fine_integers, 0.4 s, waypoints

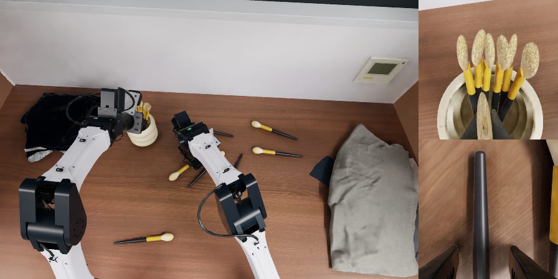R 458 3 16, 16 -2 -99, -72 -69 -10, 39. L 546 211 129, 62 -9 -78, -15 -99 -1, 6. Camera 65 -45 903, 47 0 -88, 5 -100 2
45751,254,1603,-28375,12143,-2337,3873,54616,21062,12894,29108,-2282,10304,643

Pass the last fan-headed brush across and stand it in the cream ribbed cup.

45797,332,1777,-28318,12144,-2424,3928,54636,20965,12963,28924,-2243,10476,0
